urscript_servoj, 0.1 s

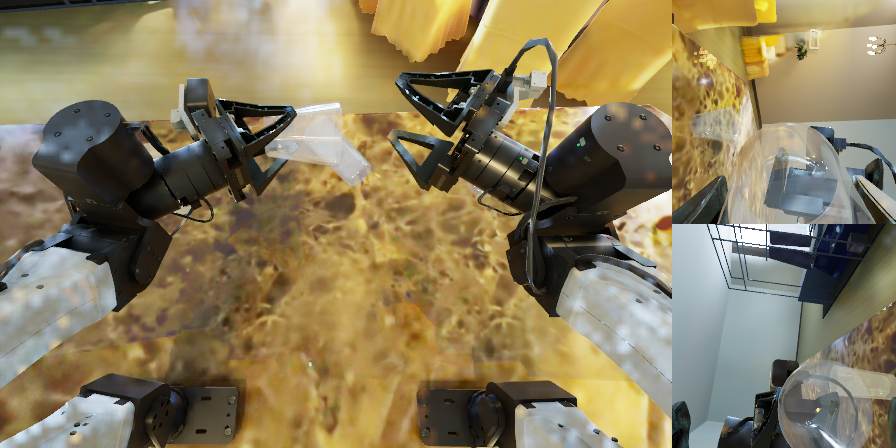R joints 2 69 29 42 -52 83, 324 -84 266, 58 81 2, 14 -7 -99, 98. L joints -9 72 29 37 47 -81, 323 54 234, 56 -83 -7, -3 -10 99, 60. Camera 68 -8 544, 40 0 -92, 1 -100 1
servoj([0.0409, 1.2040, 0.5101, 0.7337, -0.9095, 1.4476]) # right
rq_move(1) # right
servoj([-0.1574, 1.2607, 0.5081, 0.6506, 0.8198, -1.4189]) # left
rq_move(100) # left

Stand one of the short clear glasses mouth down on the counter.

servoj([-0.0147, 1.1238, 0.4708, 0.4746, -0.8425, 1.1819]) # right
rq_move(0) # right
servoj([-0.1427, 1.1067, 0.4503, 0.4277, 0.6929, -1.1389]) # left
rq_move(118) # left
